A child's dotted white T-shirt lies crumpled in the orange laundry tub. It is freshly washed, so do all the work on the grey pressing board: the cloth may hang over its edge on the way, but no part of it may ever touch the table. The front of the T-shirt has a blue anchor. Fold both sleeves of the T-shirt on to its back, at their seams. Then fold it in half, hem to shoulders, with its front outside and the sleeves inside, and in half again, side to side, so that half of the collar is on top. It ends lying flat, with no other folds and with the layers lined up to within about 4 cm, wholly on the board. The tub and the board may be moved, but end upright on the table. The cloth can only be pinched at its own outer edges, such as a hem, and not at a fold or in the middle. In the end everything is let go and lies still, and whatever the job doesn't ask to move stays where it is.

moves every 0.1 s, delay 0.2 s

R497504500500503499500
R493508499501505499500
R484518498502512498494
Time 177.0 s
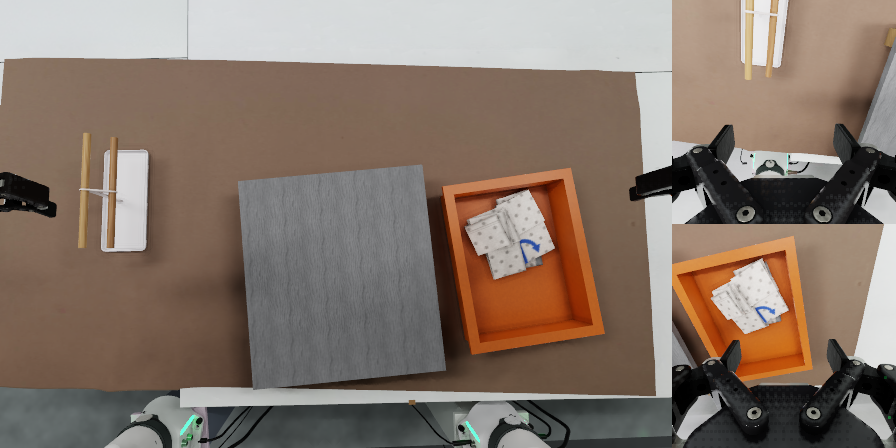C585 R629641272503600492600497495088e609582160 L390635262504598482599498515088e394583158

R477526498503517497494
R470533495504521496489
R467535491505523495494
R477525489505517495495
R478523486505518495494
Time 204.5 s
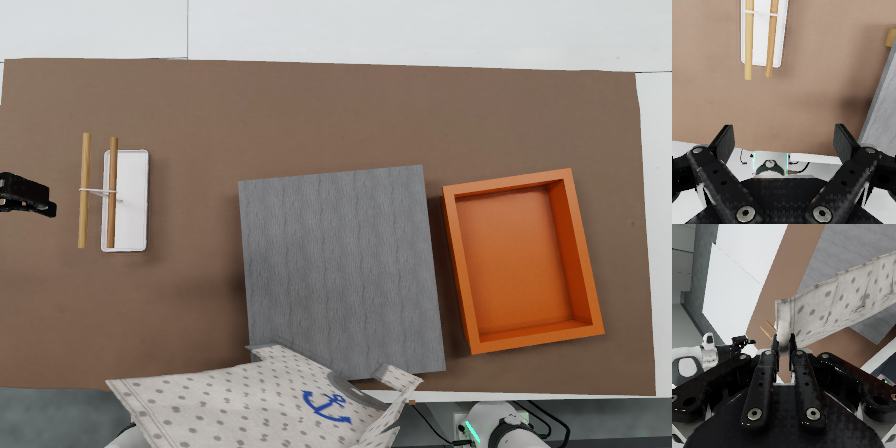C585 R488558195481574565542566437012e580589113 L390635262504598482599498515088e394583158

hold
hold
hold
hold
hold
hold
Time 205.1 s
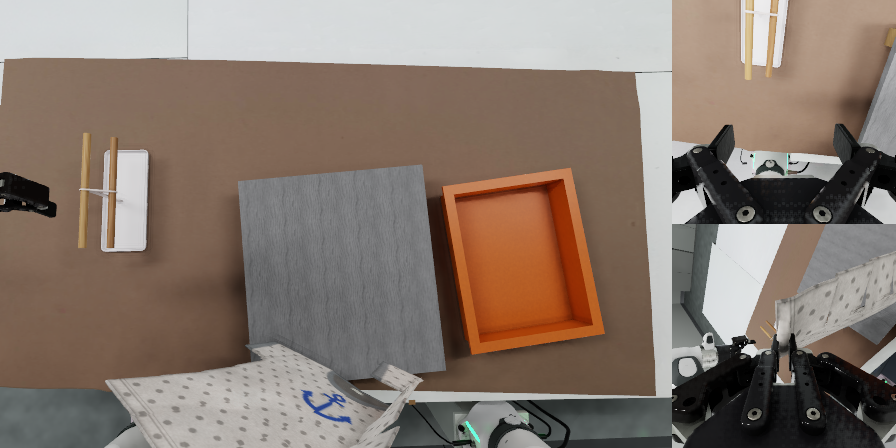C585 R488558195481574565542566437012e580589113 L390635262504598482599498515088e394583158

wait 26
R498505500499500502490
R495510500498501504490
R494522507497503508490
R494533513495505510490
R497530512496505509490
R503532517496505507490
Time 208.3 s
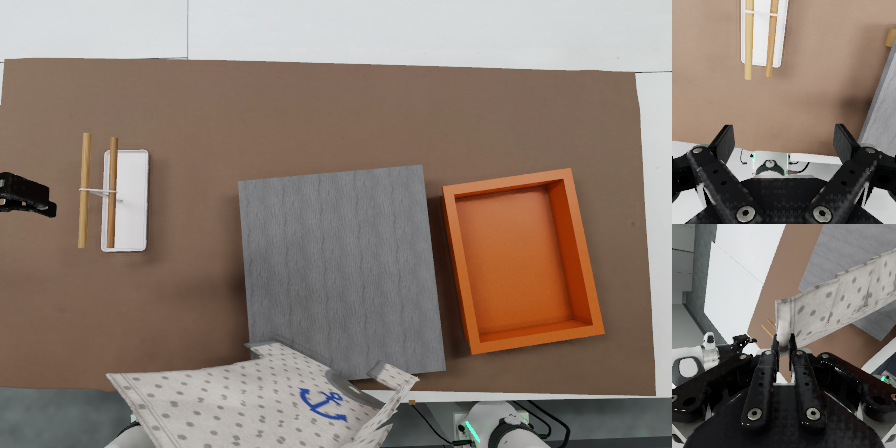C585 R486562197478574564537567436012e581589111 L390635262504598482599498515088e394583158

R506532521496505506490
R508535525496505507490
R510536528495505507490
R512536530495504507490
R513535529495504506490
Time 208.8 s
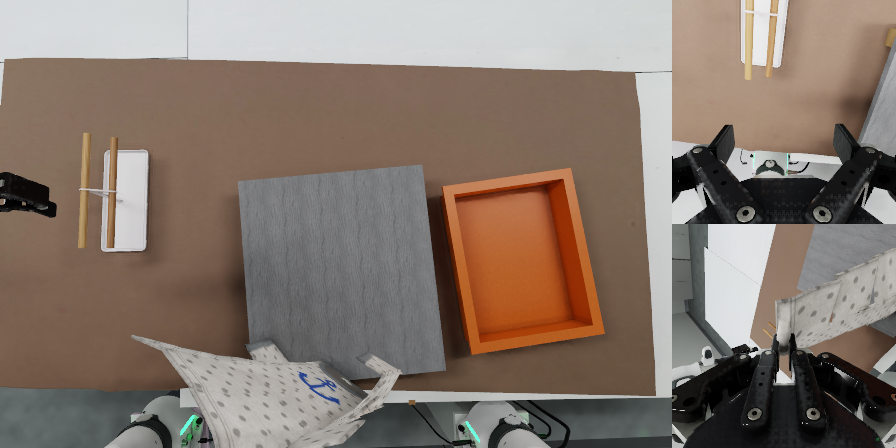C585 R487574207477575563528567431012e583590107 L390635262504598482599498515088e394583158

R509526519497502505490
R509525518497501505490
R510526519496501506490
R513530523496501506490
R510523517496500505490
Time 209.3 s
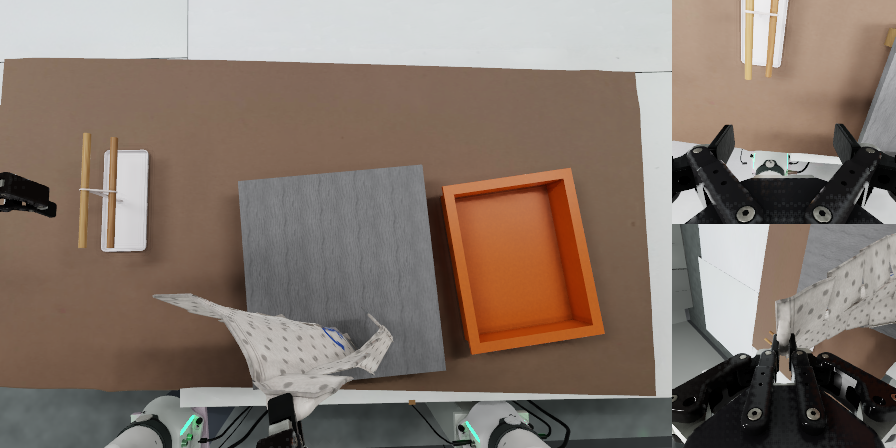C585 R492584218477576561521565427012e585591106 L390635262504598482599498515088e394583158

R510525518496499504490
R510526519496499504490
R511529524495498505490
R507523518496498504490
R506525520495498505490
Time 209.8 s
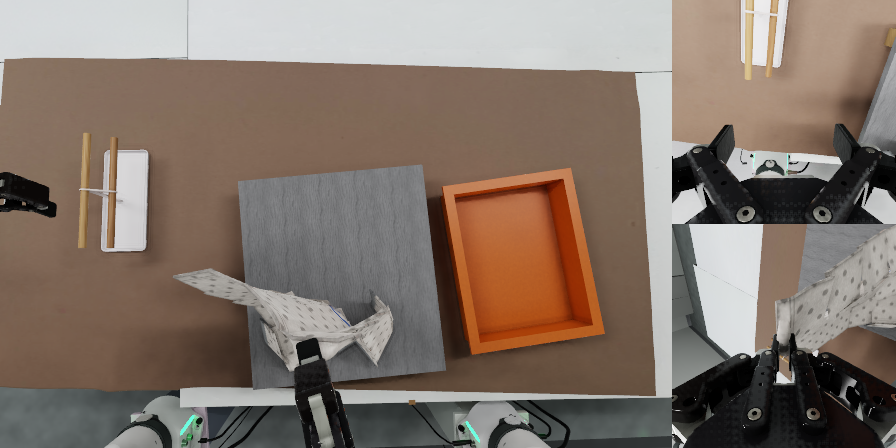C585 R497594229475577560515564424012e586590106 L390635262504598482599498515088e394583158

R504526522495497506490
R504531527494497507490
R501525522495496506490
R500526524495496506490
R499527525494496507490
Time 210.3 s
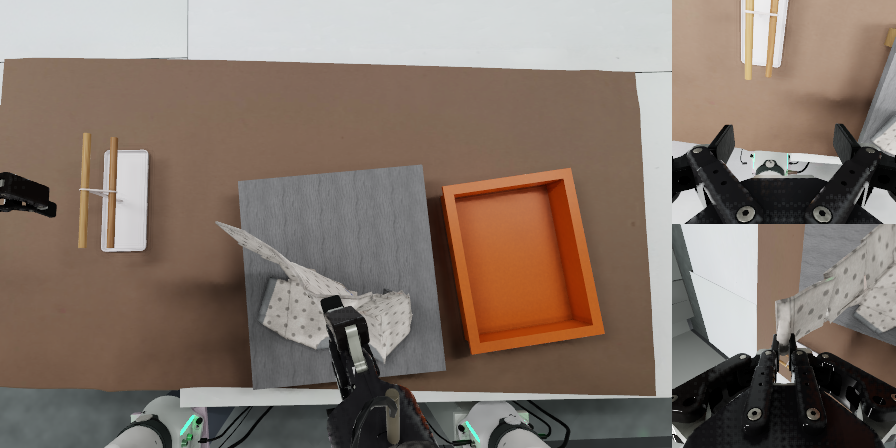C585 R502603238473577558510562422012e586590107 L390635262504598482599498515088e394583158

R500530529494496508490
R498524523495496507490
R498526525495496507490
R498527526494496507490
R498531529494496508490
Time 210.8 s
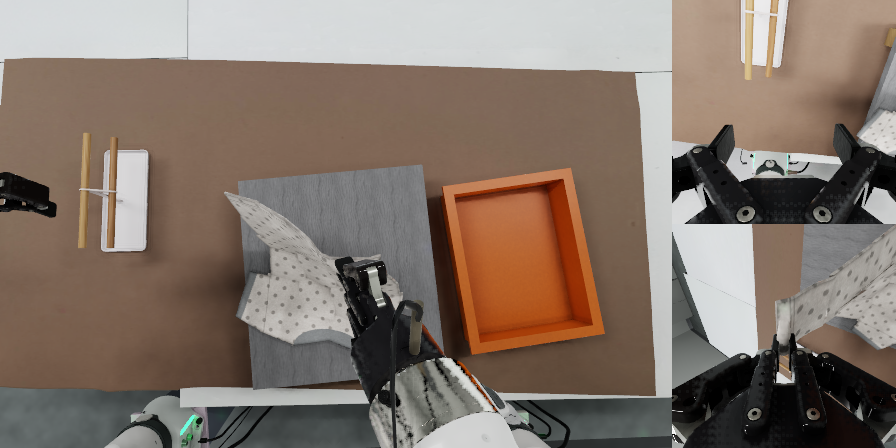C585 R505612248469577555506560420012e587587113 L390635262504598482599498515088e394583158

R497525523495496507490
R496527525495496507490
R496528526495495507490
R496532529494495507490
R495526523495495506490
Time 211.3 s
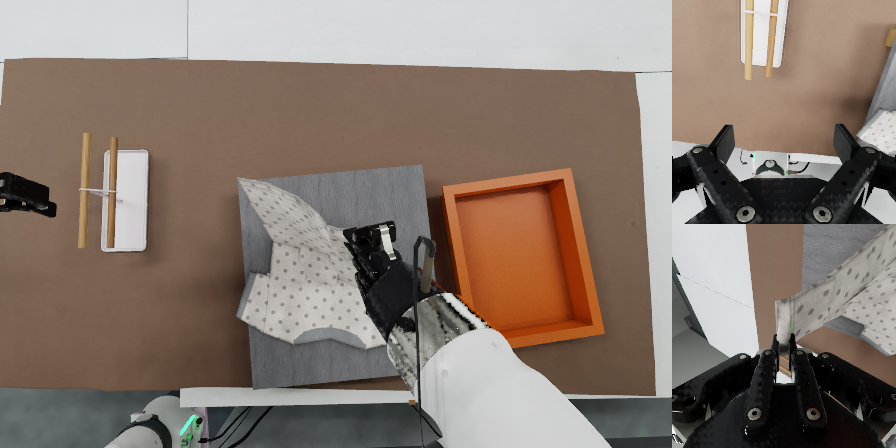C585 R508622257464577552503557418012e589584120 L390635262504598482599498515088e394583158

R495527525495495507490
R495528527495495508490
R496533530494495508490
R495526524495495507490
R494528525495495507490
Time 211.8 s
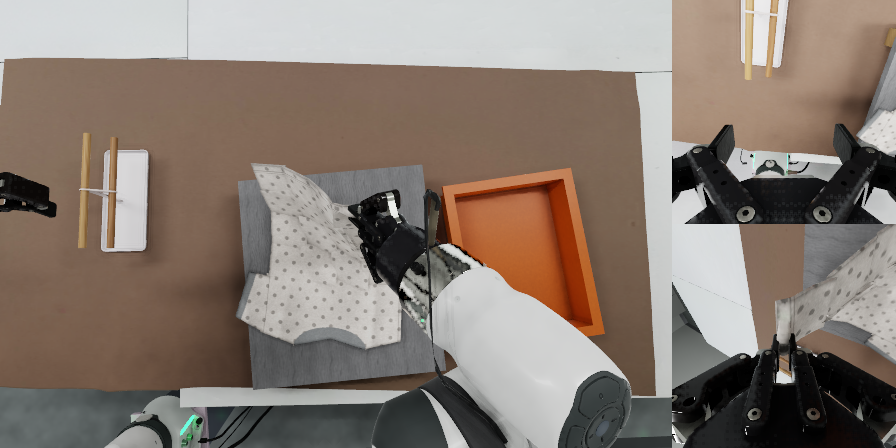C585 R510632267459577549502554416012e590582130 L390635262504598482599498515088e394583158

R493530526495495507490
R493533529495495507490
R492526523495496506490
R492528524495496506490
R491529526494496507490
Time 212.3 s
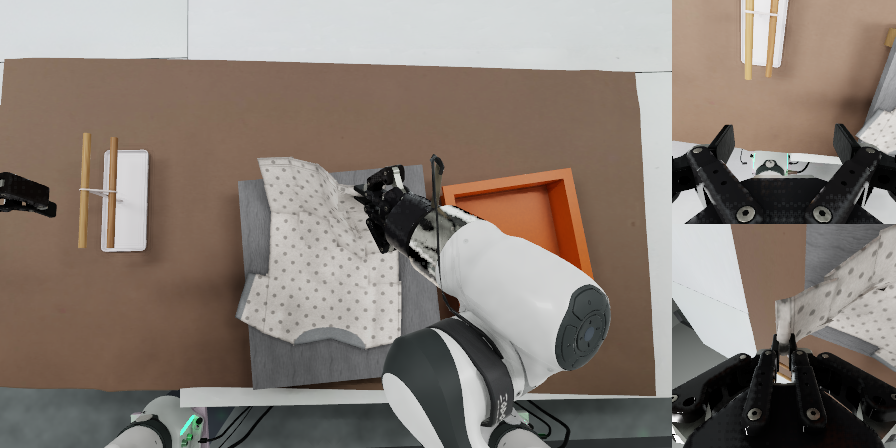C585 R513644276455577545501551414012e592581142 L390635262504598482599498515088e394583158

R492533529494496507490
R491525524495496506490
R492528526495497506490
R492530527495497506490
R494535530495497506490
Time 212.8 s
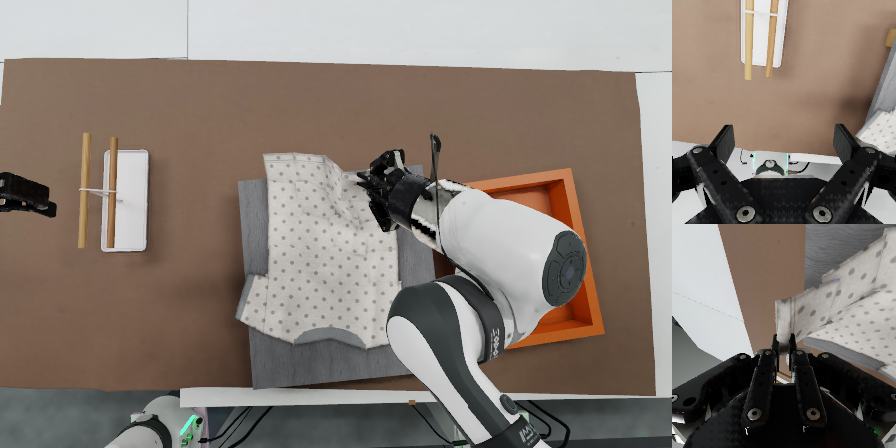C585 R514655284452578541500547412012e594582154 L390635262504598482599498515088e394583158

R493527525496497505490
R494530527495496505490
R494531529494496504490
R496535532494495504490
R494528526495496504490
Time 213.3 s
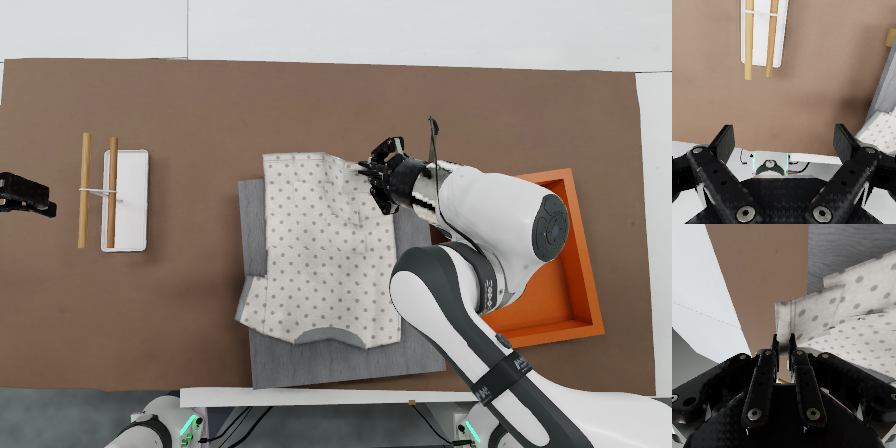C585 R516666291450578538499543410012e597585166 L390635262504598482599498515088e394583158

R494531528494494503490
R495533529494493503490
R497537531492492503490
R495530525493493503490
R496532526492492503490
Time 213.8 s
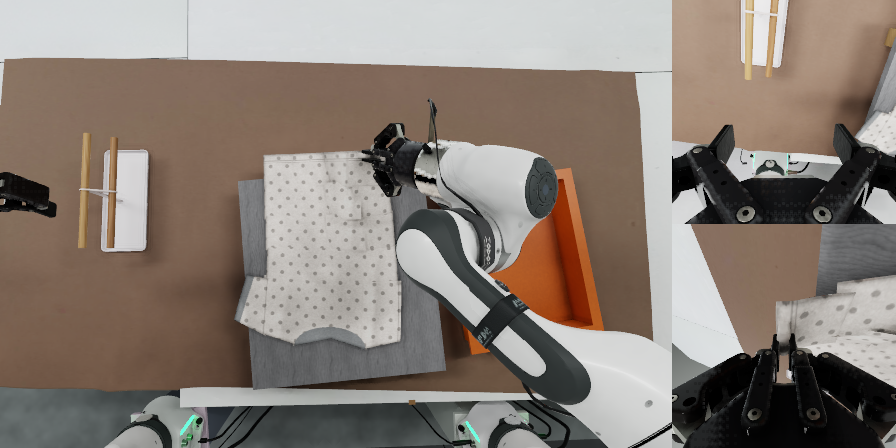C585 R518677300448579532501538408012e599590179 L390635262504598482599498515088e394583158

R496534526492491503490
R496535526491490503490
R498535517489490502490
R499534509488491502490
R497525503490492502490
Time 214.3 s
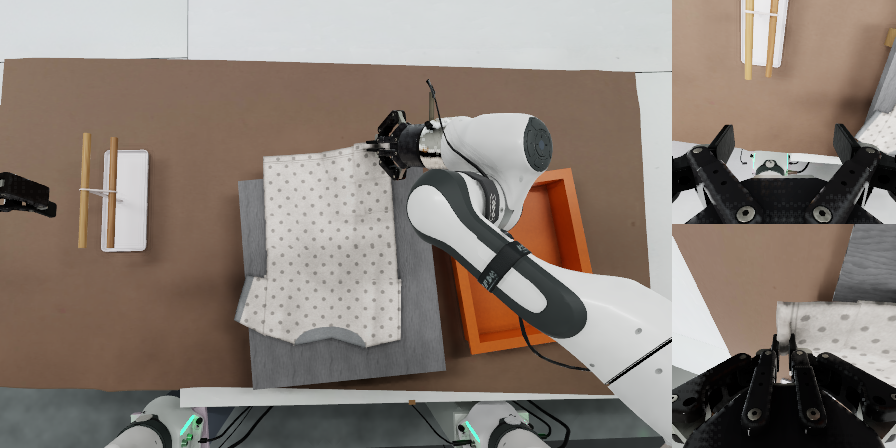C585 R522688308447582522507530405012e601597190 L390635262504598482599498515088e394583158

R496516495492494502490
R495509489492494502490
R495506485493495502490
R496505484493495502490
R498504485494496502490
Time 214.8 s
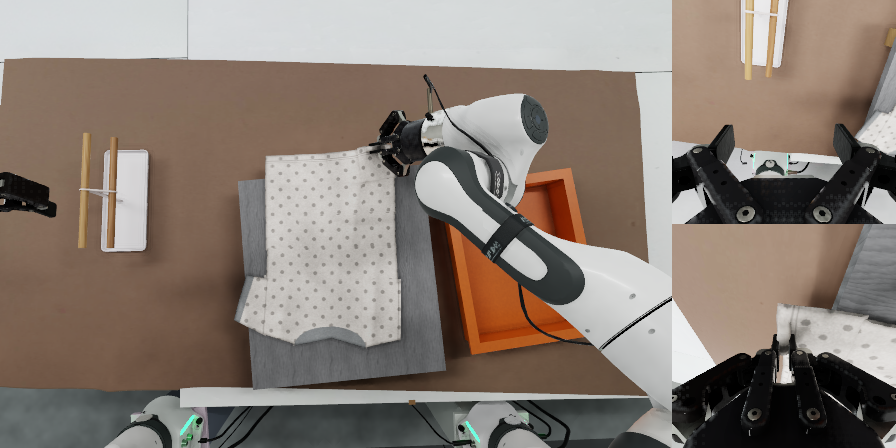C585 R523695307446583512511521403012e602602196 L390635262504598482599498515088e394583158

R499503487494496502490
R500502486494497502490
R500502485494497502490
R501502484494497502490
R500501484494497502490
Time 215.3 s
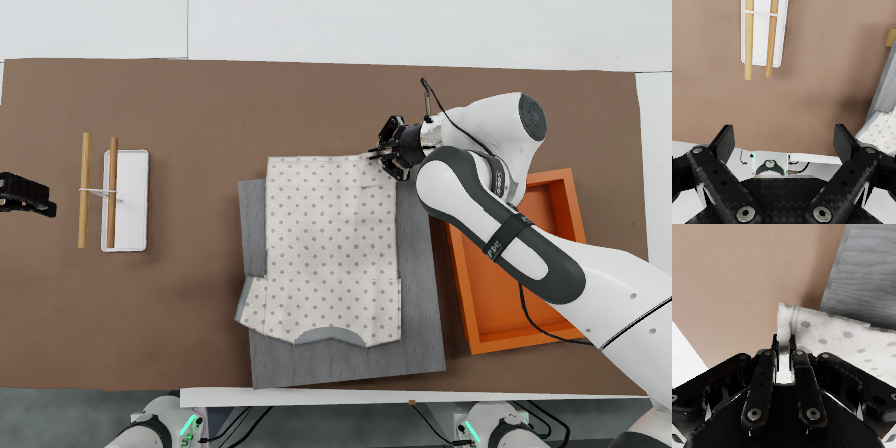C585 R523696304446584508513518403012e603602196 L390635262504598482599498515088e394583158

R500500486495497502490
R499500488496498502490
R499499489496498502490
R498499489496498502490
R498499489496498502490
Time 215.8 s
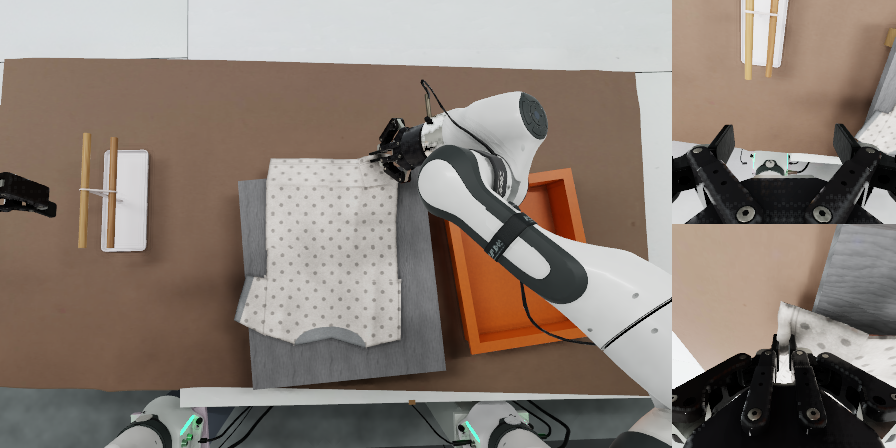C585 R524696303446584506514516402012e603602196 L390635262504598482599498515088e394583158

R498499491497499502490
R498499494
R498500495
R498501496
R499501497
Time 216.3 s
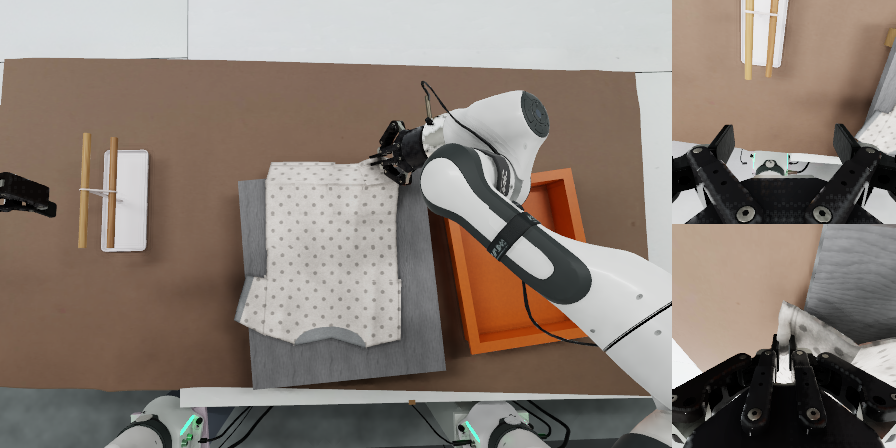C585 R524696301445584503514513402012e603601195 L390635262504598482599498515088e394583158

R499502498
R500502498
R500502499
R500502499
R500502499
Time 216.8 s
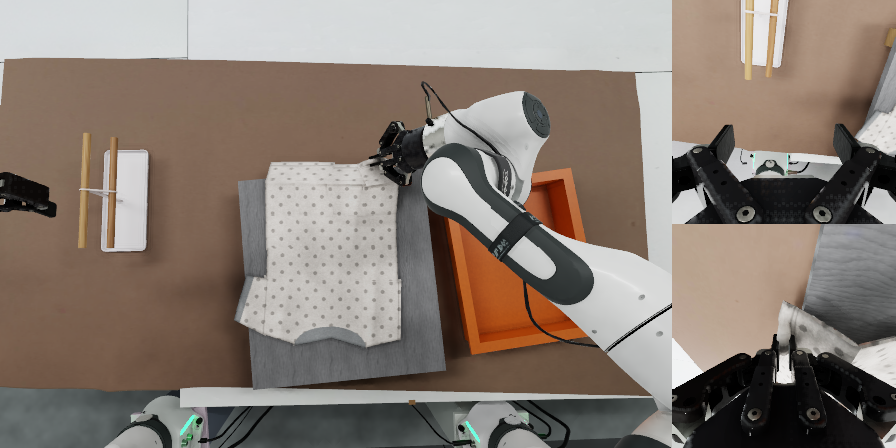C585 R524696301445583503515514402012e603601195 L390635262504598482599498515088e394583158

R500502499
R500502499
R500502499
R500502499
hold
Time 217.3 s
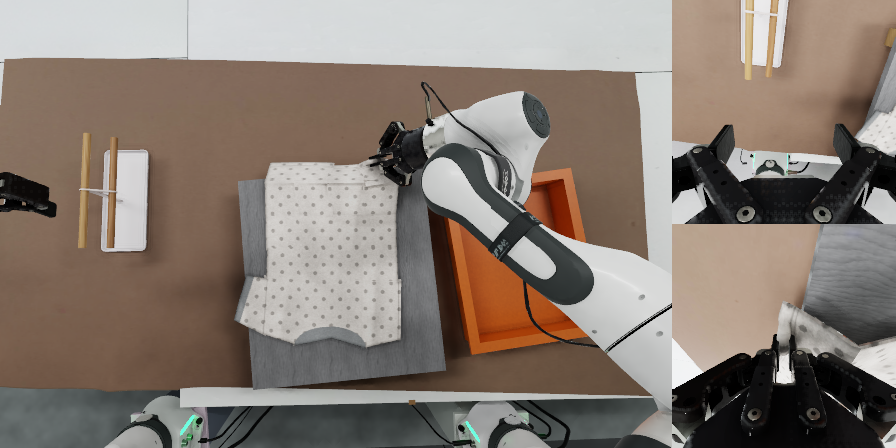C585 R524696300445583503515514402012e603601195 L390635262504598482599498515088e394583158

hold
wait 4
L507502497500502500500
L514505494501504499500
L526509488501508499500
L537513483502511498500
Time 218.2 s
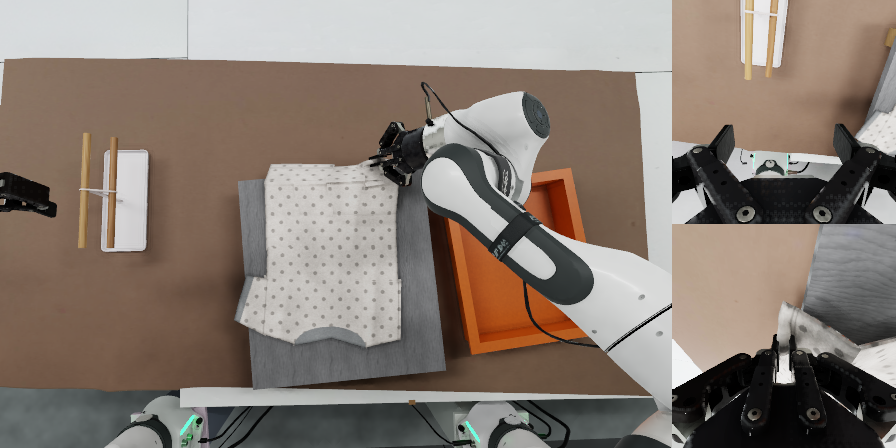C585 R524696300445583503515514402011e603601195 L391635262504598482599498514088e395583157

L540514480503512498500
L543515476504513497493
L544515473504514497493
L545516472504514496493
L533513477504511497500
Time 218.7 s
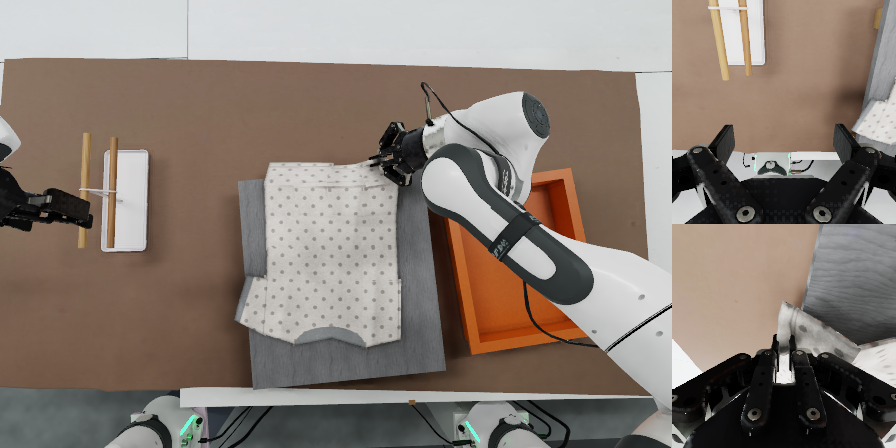C585 R524696300445583503515514402011e603601195 L404639258503598482600497500081e396582153

L533514478504511497500
L534515478504512497500
L541516476504513496500
L533513479503510497500
L534513478503510497494
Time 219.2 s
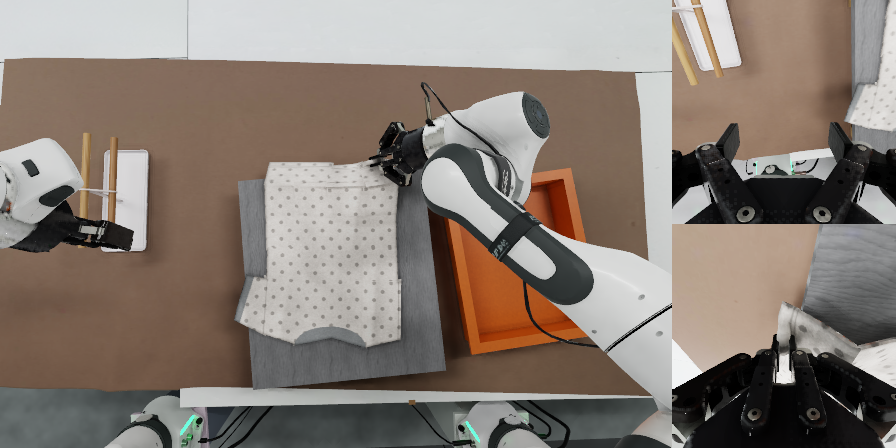C585 R524696300445583503515514402011e603601195 L417644252502599484599496486081e398582146

L535513478503511497494
L540515476504513496494
L531512480503511497500
L532513479503511497500
L534513478503512497500
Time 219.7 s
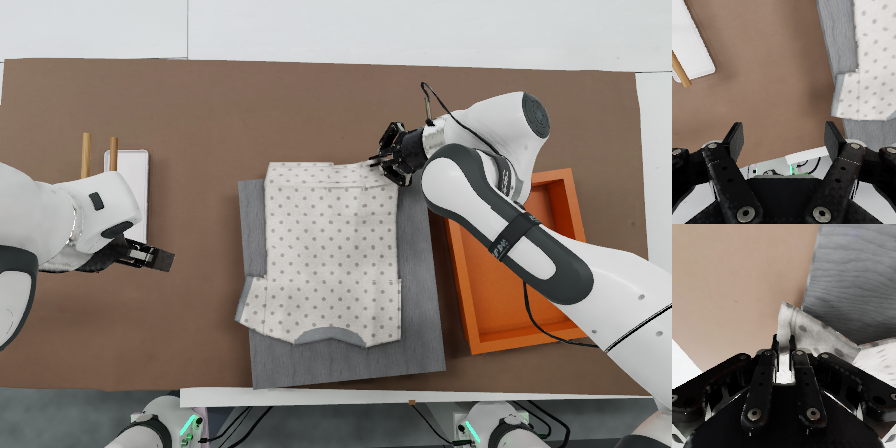C585 R524696300445583503515514402011e603601195 L430648247501599486596495473074e398582141

L540515477504513496500
L532512480503510497500
L532512479503510497493
L533512478503511497493
L539514477504513496493
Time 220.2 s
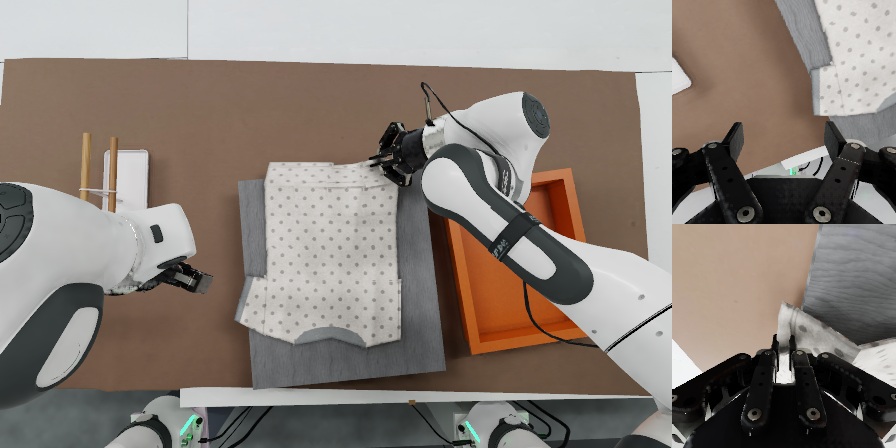C585 R524696300445583503515513402012e603601195 L443652241501599487592494460074e399582138

L530512480503510497500
L531512479503511497500
L533512478503512497500
L538514477503513497500
L530511480503510497500
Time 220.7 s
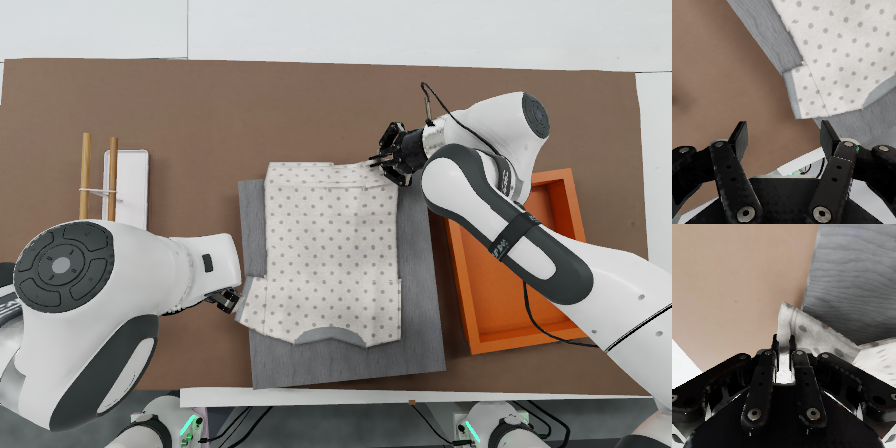C585 R524696300445583503515513402012e603601195 L455657236500599489585494448067e400582137

L531512480503511497494
L533513480503511497494
L539515479502513497494
L531512482502510497500
L533513482501511497500
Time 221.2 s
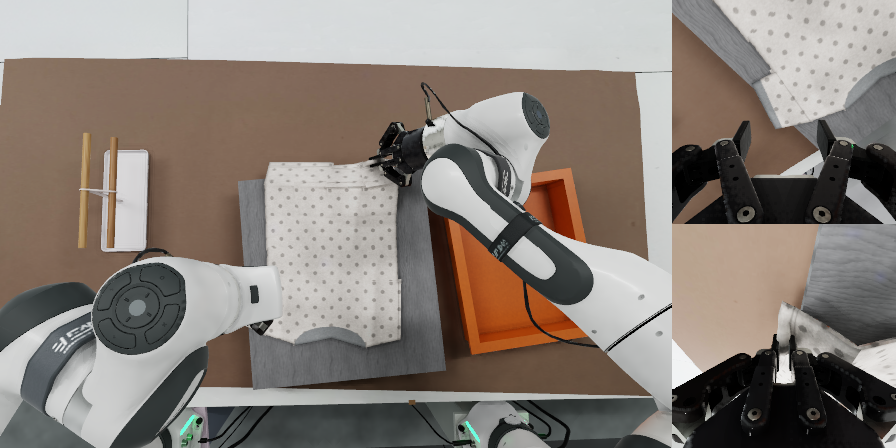C585 R524696300445583503515513402012e603601195 L468661230500600492577495437061e400582136

L535515483501512497500
L541518482501513497500
L534516485500510498500
L536516485500511498493
L537516485501512498493
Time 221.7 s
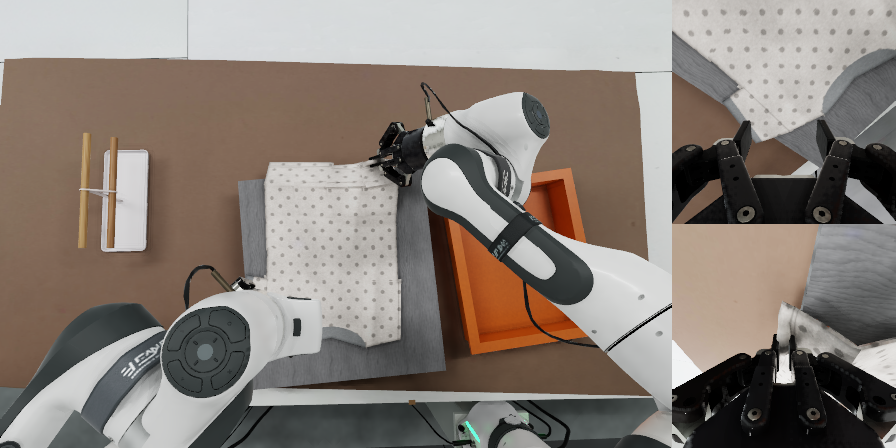C585 R524696300445583503515513402012e603601195 L480664223500600495568496427061e402582137

L542516484501513498494
L534513487501511499500
L535513488501511499500
L537512489502512499500
L543513489502514499500
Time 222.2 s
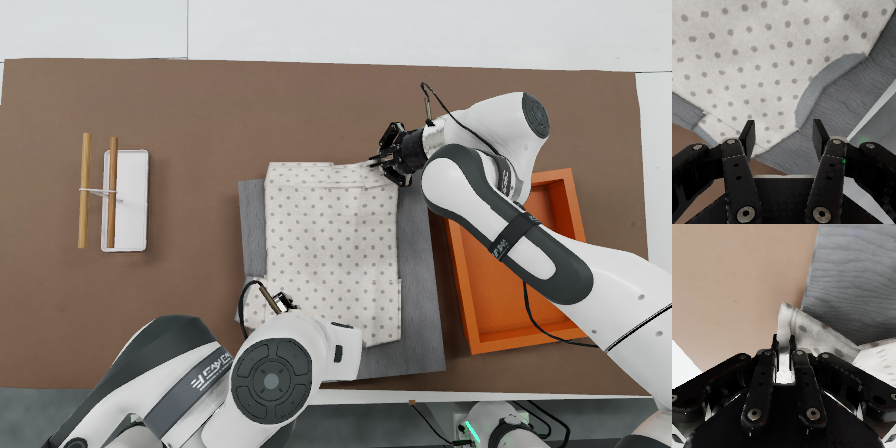C585 R524696300445583503515513402012e603601195 L492670217501600495558495419055e404582140

L535510492502512500500
L537511491502512500493
L539512491502513500493
L544513489502514500494
L536511491501511500500
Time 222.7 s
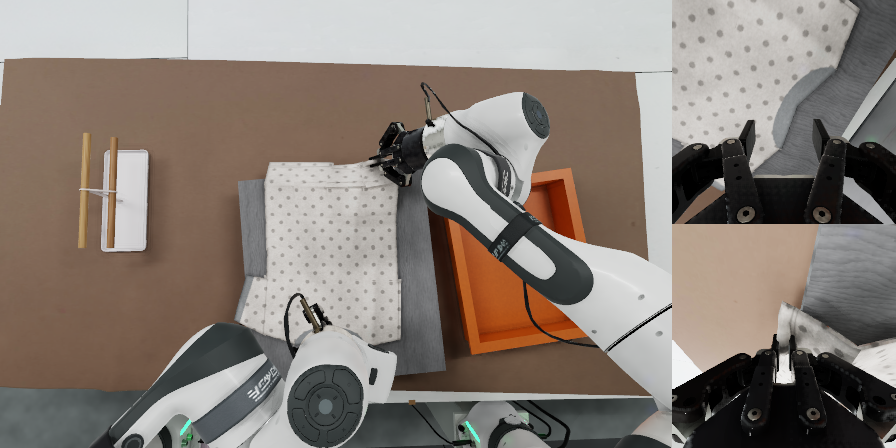C585 R524696300445583503515513402012e603601195 L504674211501600497547497412049e408583145

L538513491501511500500
L540515491502512500500
L542516490502512500500
L535513491501509500500
L529516494501507500496
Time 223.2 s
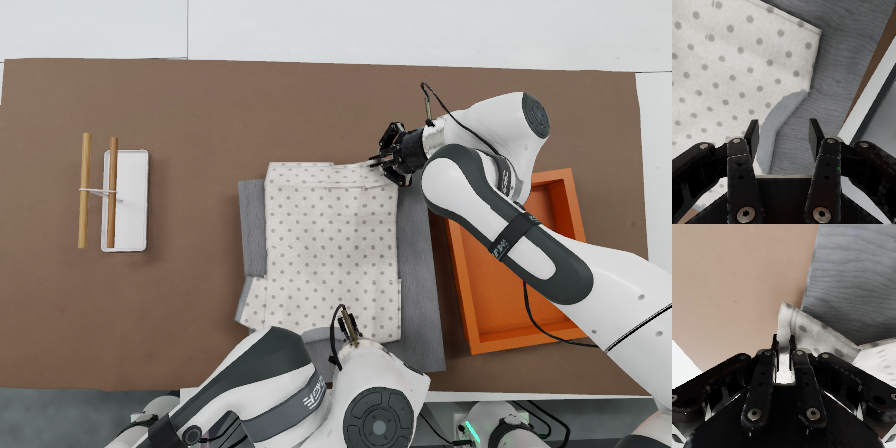C585 R524696300445583503515513402012e603601195 L516679206500600499533499406048e413584151

L523518498501505500500
L520519499501504500500
L518518498501503500500
L516515498
L514510499
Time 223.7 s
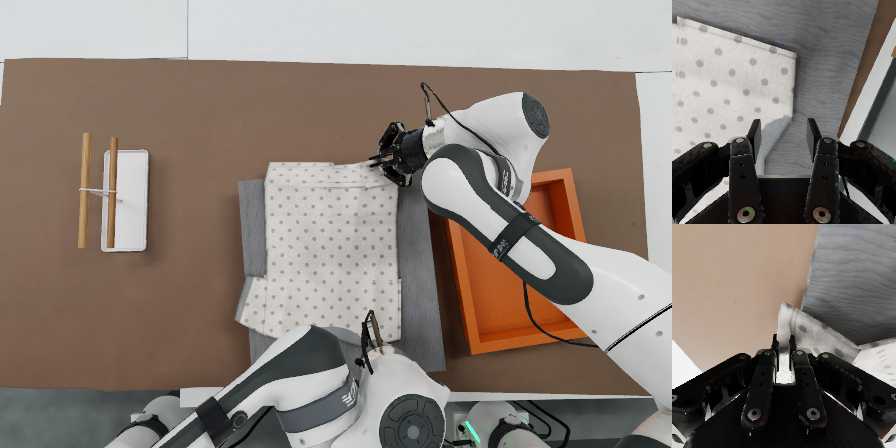C585 R524696300445583503515513402012e603601195 L523685204499600499525499403044e417586157

L511508500
L509507501
L508508502
L507510501
L507512501
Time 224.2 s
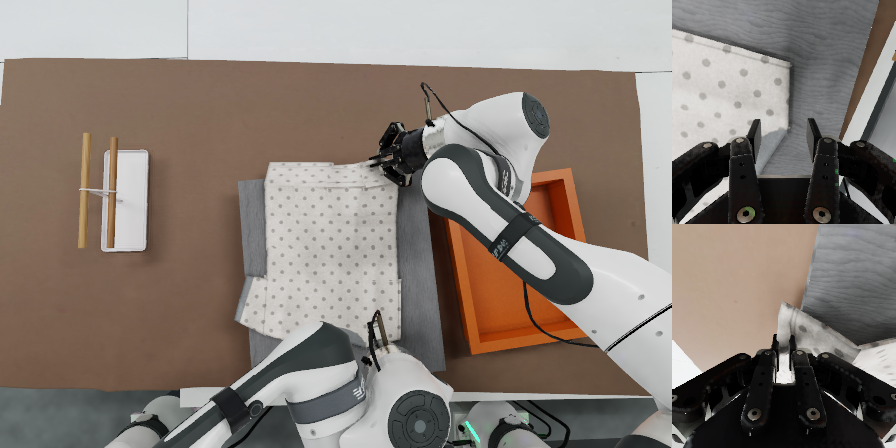C585 R524696300445583503515513402012e603601195 L525688203499600498524499403044e419587160

L506510501
L505508500
L504505500
L504503500
L504503500
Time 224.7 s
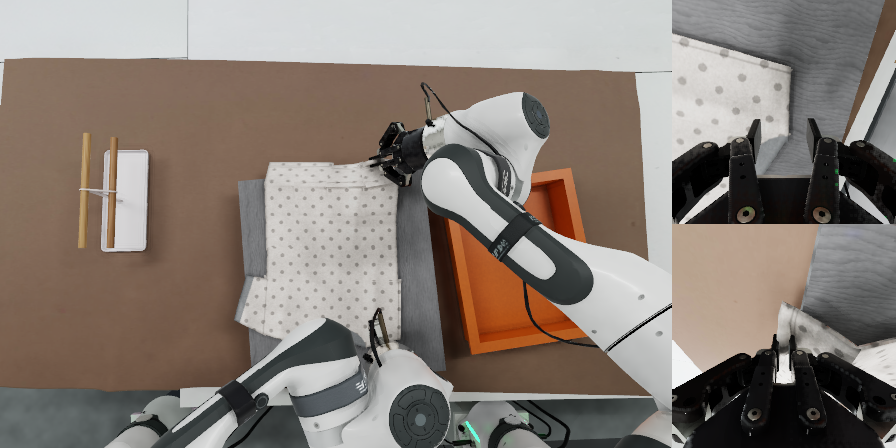C585 R524696300445583503515513402012e603601195 L525690203499600498524498403044e420588161

L504503501
L503503500
L502503500
L501502501
hold
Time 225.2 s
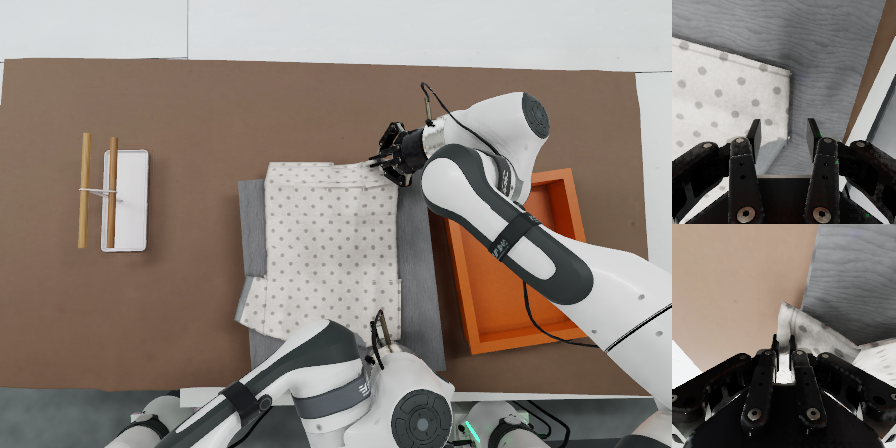C585 R524696300445583503515513402012e603601195 L526691203500600500524500403044e420588161

hold
hold
hold
hold
hold
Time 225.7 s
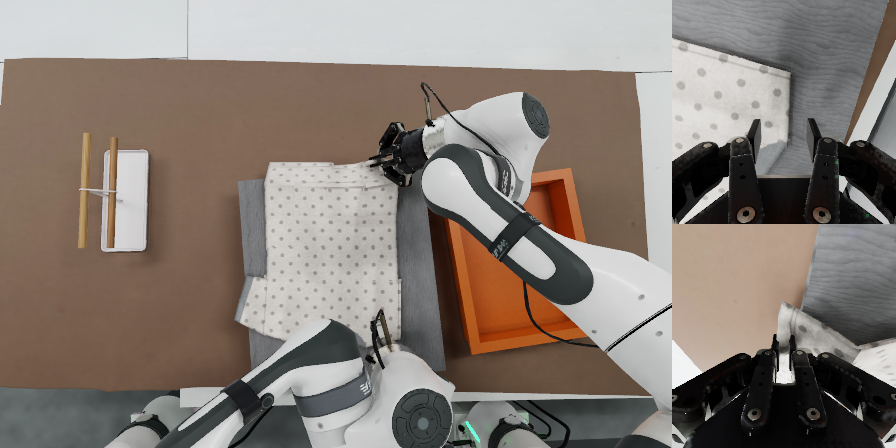C585 R524696300445583503515513402012e603601195 L526691203500600500525500403044e420588162

hold
L500505500
L500510500
L499514500
L499514499
L499514499
L498512499
L498512499
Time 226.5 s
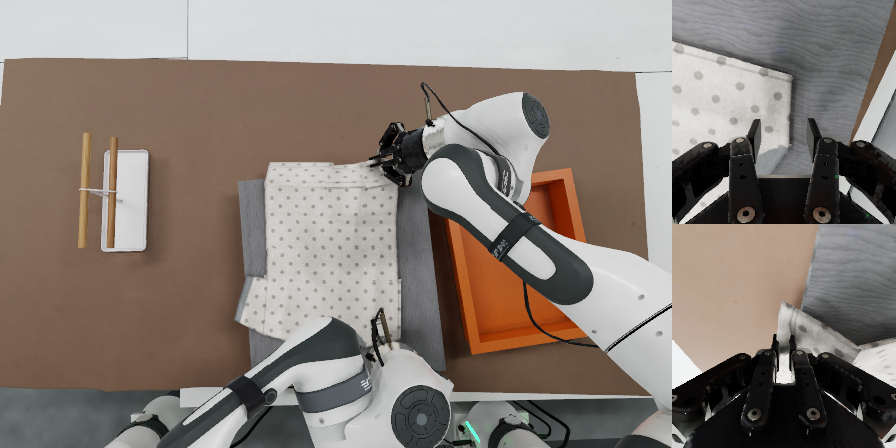C585 R524696300445583503515513402012e603601195 L527694204500600500524500403044e421589163

L498512499
L498512499
L498511499
L498508499
L498506499
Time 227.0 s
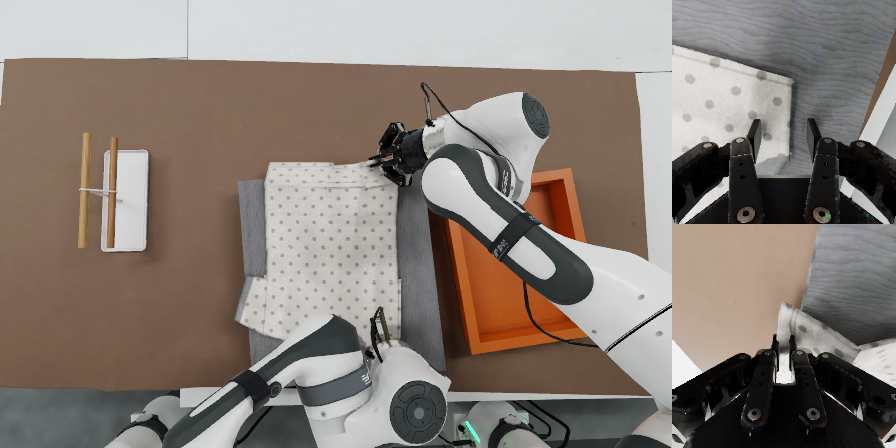C585 R524696300445583503515513402012e603601195 L527697204500600500524500403044e422589164

L498506499500501500460
L498506499500501500460
L498506499500500500460
L496507496499500501471
L495508500499500501487
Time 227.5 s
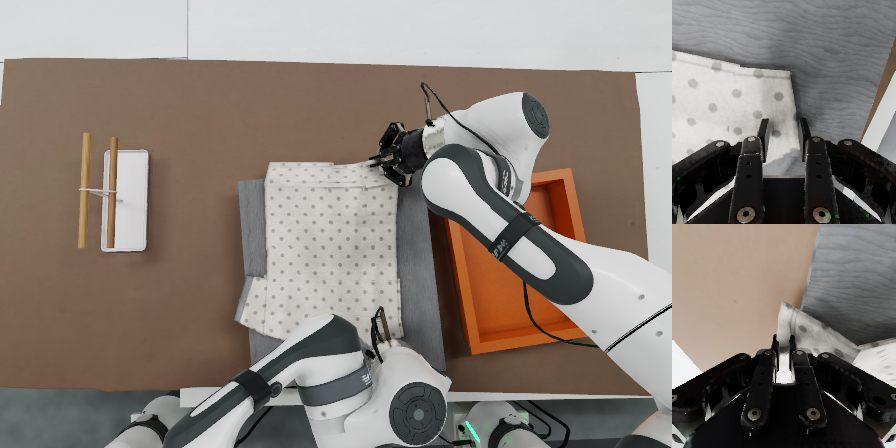C585 R524696300445583503515513402012e603601195 L527697204500600501523501403013e422589164

L495507500499500501488
L495507499499500501488
L496506499
L496506499
L496506499
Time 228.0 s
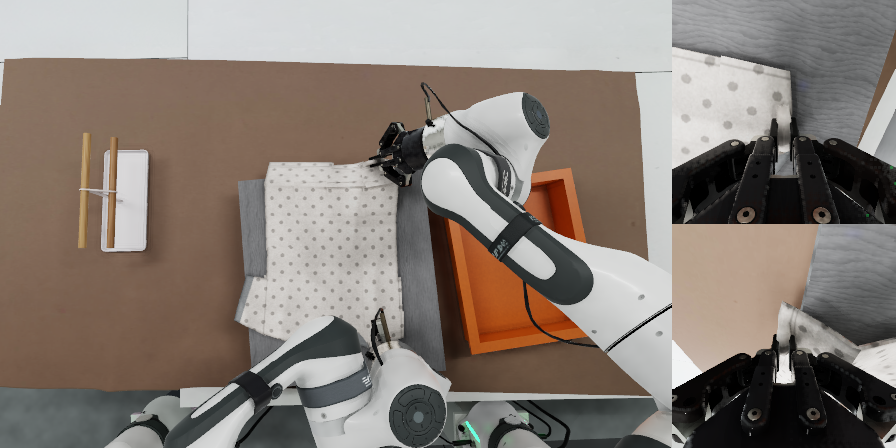C585 R524696300445583503515513402012e603601195 L527698204501600501524501403012e422589163

L496506499
L496506499
L496506499
L496506499
L496506499
L496506499
L496506499
L496506499
L496506499
L499500499
L502494500
L509478501
L516462503
L523445502
L527434500
L527431494
L525432489
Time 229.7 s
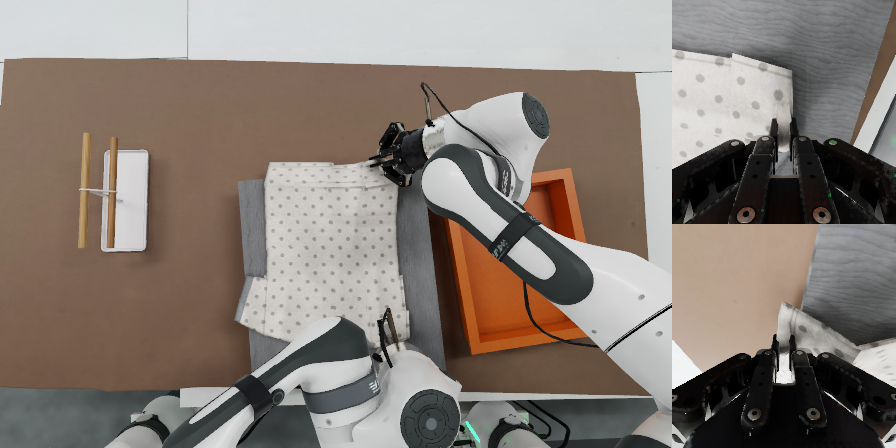C585 R524696300445583503515513402012e603601195 L531687205501600502524502403012e422589163

L520450486
L515468484
L506498484
L498519484497500501490
L495524486
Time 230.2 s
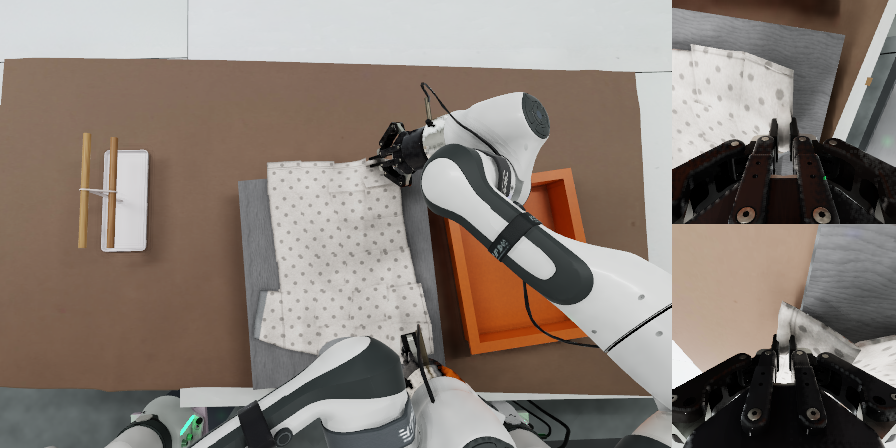C585 R524696300445583503515513402012e603601195 L537672202501600502524502403012e424590162

L489529485498499500490
L483528484
L480525484499498499490
L477521486500497499490
L477515489500496499490
